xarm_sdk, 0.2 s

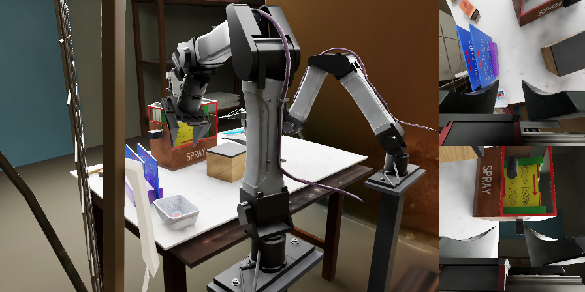R 512 -96 98, 54 84 -7, 10 1 99, 68. L 365 205 149, 53 -10 -84, -33 -94 -10, 56. Camera -345 777 427, 68 -67 -31, -71 -71 -1
right.set_servo_cartesian([511.7, -96.5, 98.4, 93.8, -4.6, 146.7])
right.set_gripper_position(659)
left.set_servo_cartesian([365.4, 204.7, 149.3, -173.4, -31.8, -22.6])
left.set_gripper_position(548)

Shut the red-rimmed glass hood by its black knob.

right.set_servo_cartesian([504.4, -97.2, 119.6, 92.4, -2.9, 146.8])
right.set_gripper_position(660)
left.set_servo_cartesian([322.2, 218.0, 160.5, -178.9, -30.3, -30.4])
left.set_gripper_position(551)
